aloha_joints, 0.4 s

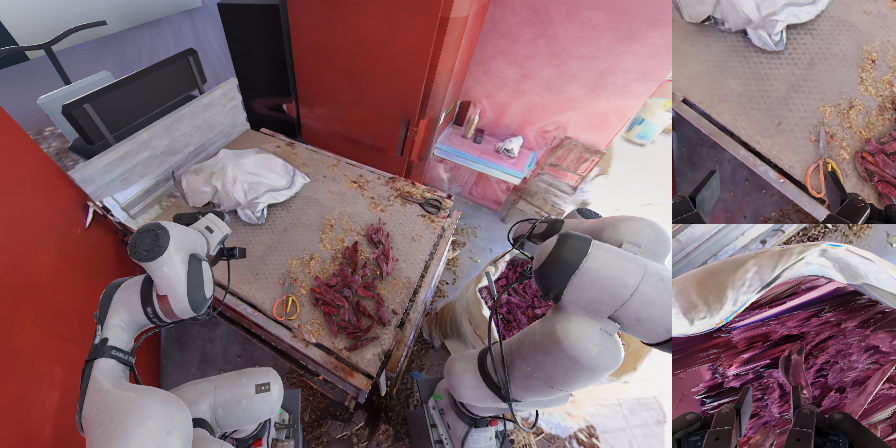R joints -6 0 -37 -142 0 142 -67, 340 -633 157, 1 1 -100, 39 -92 0, 37. L joints 8 -63 3 -163 -2 128 10, 354 360 401, 49 0 -87, 0 -100 0, 89. Camera -114 67 1093, 63 -4 -78, -7 -100 -1
[0.133, -1.103, 0.047, -2.841, -0.043, 2.239, 0.170, 1.00, -0.112, -0.005, -0.649, -2.484, 0.005, 2.477, -1.171, 0.41]

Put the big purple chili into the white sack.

[0.133, -1.103, 0.047, -2.841, -0.043, 2.239, 0.170, 1.00, -0.092, -0.358, -0.483, -2.661, -0.229, 2.325, -0.706, 0.51]
